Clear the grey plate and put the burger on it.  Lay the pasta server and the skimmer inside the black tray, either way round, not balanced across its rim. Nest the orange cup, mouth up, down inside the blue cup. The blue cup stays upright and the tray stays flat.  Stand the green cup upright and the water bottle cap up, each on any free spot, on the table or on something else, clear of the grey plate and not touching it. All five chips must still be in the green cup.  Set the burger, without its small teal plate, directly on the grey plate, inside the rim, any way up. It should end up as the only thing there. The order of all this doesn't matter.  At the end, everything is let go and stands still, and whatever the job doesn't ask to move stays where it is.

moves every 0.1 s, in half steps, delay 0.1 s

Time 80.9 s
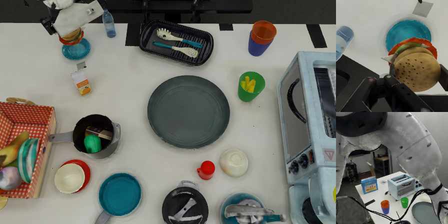C564 R424684411484597520423501436063e504544455

R494504499
R494504499
R494504499
R494504499
R494504499
R494504499
R496502498
R496500498
R498500497
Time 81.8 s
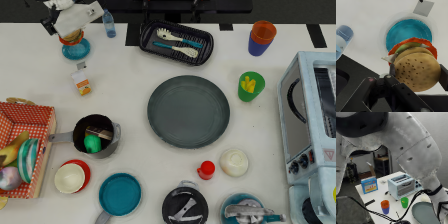C564 R423685412484597520423501436063e504545454

hold
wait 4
R518496498502500499490
R534494493504500499490
R570482461
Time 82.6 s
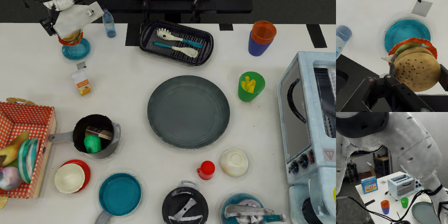C564 R424685411483596520423500436063e505545454

R604470433
R634462413
R652456403
R657452407501500497490
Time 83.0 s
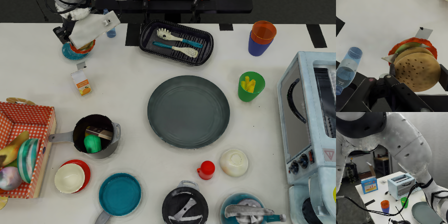C564 R440682398482596522423500436063e512545454

R653450412
R654452413499504496490
R657454414498506494490
R660456412500506493490
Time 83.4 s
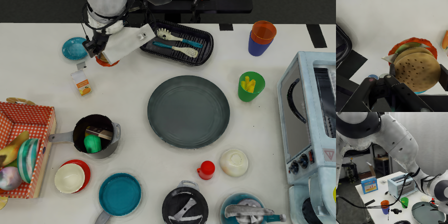C564 R463677383482596521423499436063e520544456

R662458410500506493490
R662460408500506493490
R657462407501506494490
R653468405504504495490
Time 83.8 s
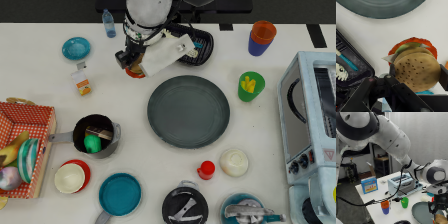C564 R488670369484597519422500437063e526546455

R651472401
R642506402
R636536404
R597590416500502500490
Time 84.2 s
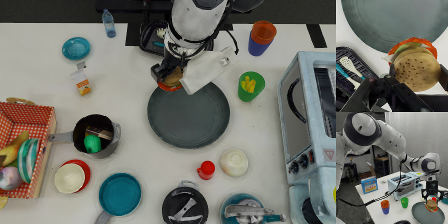C564 R510667355486597519422501438063e532552451

R563630425496500501490
R525644449
R503642466499500498490
R497616478
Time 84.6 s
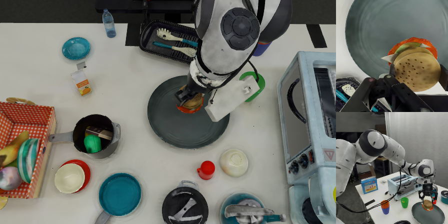C564 R518686348483597518422498437063e538564443

R499590481499498496490
R505558482498498494490
R510536483497498492490
R513518486499498491490
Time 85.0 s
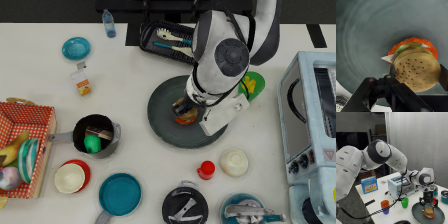C564 R517698347482597519422497437063e539572438

R512508489499498491490
R503508501503498493490
R496510512507496495490
R498510511507496495526
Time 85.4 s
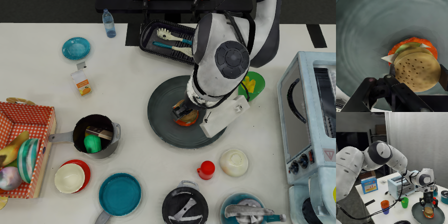C564 R517698347482597518422497437063e539573438

R498510511507496495526
R498510511505496497526
R500508510505496497518
R500504507504496495510
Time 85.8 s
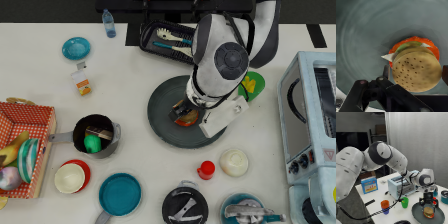C564 R516699347482596519422498437087e539573437

R502500506504496495500
R502498503
R504498502
R507496500
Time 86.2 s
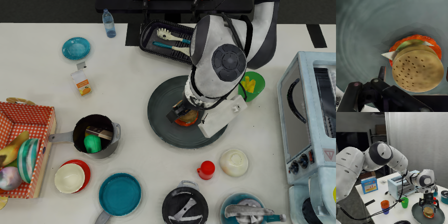C564 R516700348483596520423500436088e538574437

R507496500
R506496501
R503496501
R501496502
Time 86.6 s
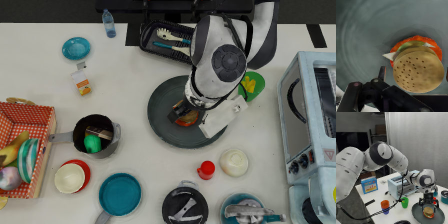C564 R516700348483596520424500436088e538574437

hold
hold
hold
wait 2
R495490511504500502500
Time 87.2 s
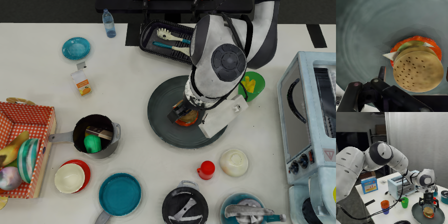C564 R517699348484597520423500436088e538573437

R490480521507500503500
R489446522505500504500
R486414519
R485384535500500507500
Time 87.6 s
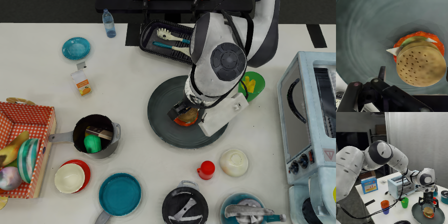C564 R516695349485596523423503437088e537570439

R487368555500500507500
R492382569497500507500
R495402574496500505500
R495436567495500506500
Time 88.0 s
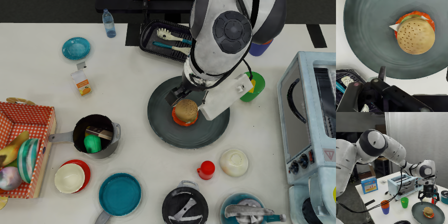C564 R515677354484596522423502436088e536559446

R493460553495502506500
R497482534495502506500
R501494516495502503500
R499500506495502506500
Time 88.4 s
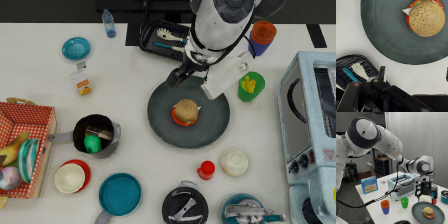C564 R516671361486596523424504436088e535552452

R496502498495502506500
R495502496493502507500
R495502496493502507500
R495502496493502507500
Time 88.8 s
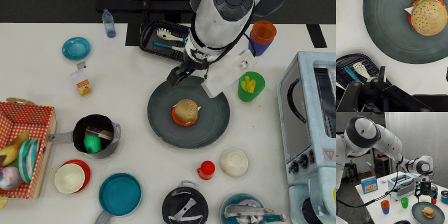C564 R517671361486596523424504436088e535551452

R495500496495502506500
R496498498496502508500
R494498499497502507500
R494498499
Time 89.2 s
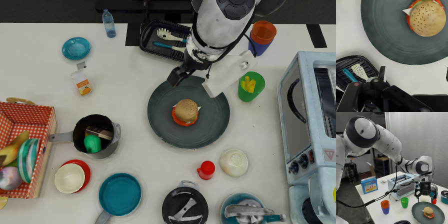C564 R517672361484597521423501436088e535551453

R496498501
hold
hold
hold
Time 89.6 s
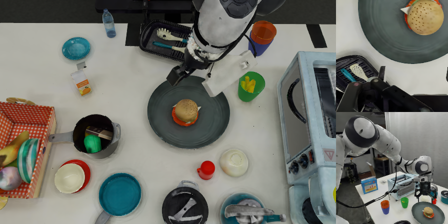C564 R516671361483596520423500436088e535551453

hold
hold
hold
hold
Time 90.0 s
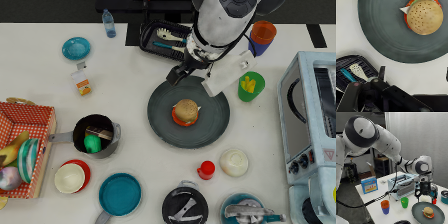C564 R516671361483596520423500436088e535551453

hold
hold
hold
hold
